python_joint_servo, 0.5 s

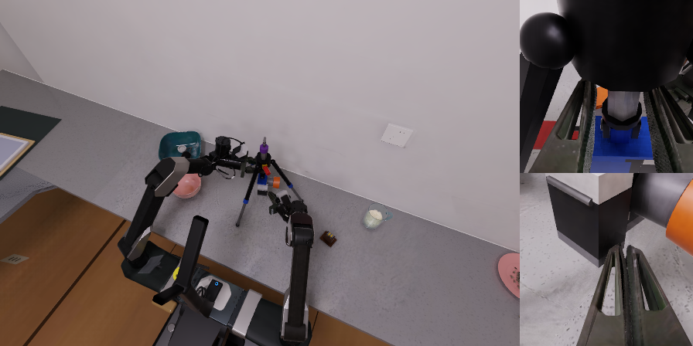R joints 19 135 -50 -80 37 -7, 444 -60 107, 53 84 -11, 85 -53 0, 0. L joints -23 126 -90 -26 -47 13, 472 -1 237, 29 -95 -15, -96 -29 0, 29. Camera -161 -277 1152, 54 24 -81, 41 -91 0
right.servo_j([0.338, 2.347, -0.874, -1.402, 0.643, -0.123])
right.gripper.move(0.000)
left.servo_j([-0.403, 2.206, -1.578, -0.451, -0.819, 0.218])
left.gripper.move(0.029)

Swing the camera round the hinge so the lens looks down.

right.servo_j([0.338, 2.348, -0.875, -1.401, 0.643, -0.123])
left.servo_j([-0.411, 2.215, -1.592, -0.448, -0.814, 0.206])
left.gripper.move(0.000)
